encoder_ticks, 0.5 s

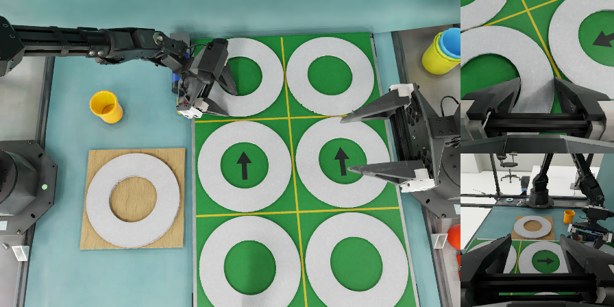R joints 1 -55 70 -3 -8 1, -7 -183 273, -3 99 -12, 100 3 2, 67. L joints 34 25 18 -67 38 108, 170 -1 48, -26 -65 -71, -92 38 -2, 48. Camera -160 -4 769, 28 0 -96, -4 -100 -1
2062,1421,2848,2019,1954,2063,67,2432,2334,2254,1291,2486,3280,48

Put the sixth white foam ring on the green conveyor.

2062,1421,2848,2019,1954,2063,67,2433,2334,2253,1292,2488,3278,58
